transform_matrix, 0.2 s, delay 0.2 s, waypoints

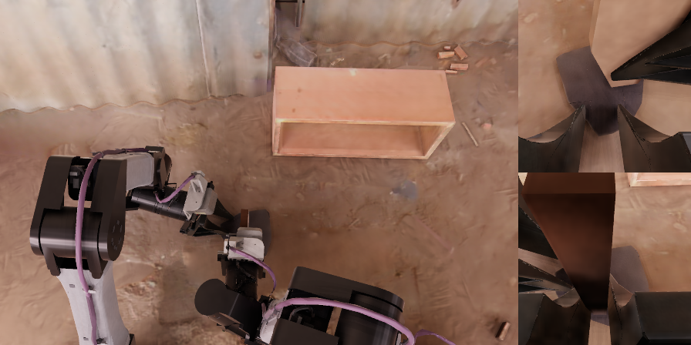R 260 26 39, 99 -4 -16, -4 -100 -1, 13. L 286 62 19, -17 -94 -30, -98 18 -1, 31. Camera -1 6 864, 43 -1 -90, 0 -100 1
right matrix: 0.155 -0.039 0.987 0.260 -0.018 -0.999 -0.036 0.026 0.988 -0.013 -0.155 0.039; gripper: 0.013
left matrix: -0.062 -0.983 -0.172 0.286 -0.294 0.182 -0.938 0.062 0.954 -0.008 -0.301 0.019; gripper: 0.031

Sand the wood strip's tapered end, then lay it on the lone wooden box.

right matrix: 0.175 -0.005 0.985 0.230 0.002 -1.000 -0.006 0.024 0.985 0.003 -0.175 0.033; gripper: 0.000
left matrix: -0.036 -0.974 -0.223 0.270 -0.388 0.219 -0.895 0.072 0.921 0.055 -0.386 -0.004
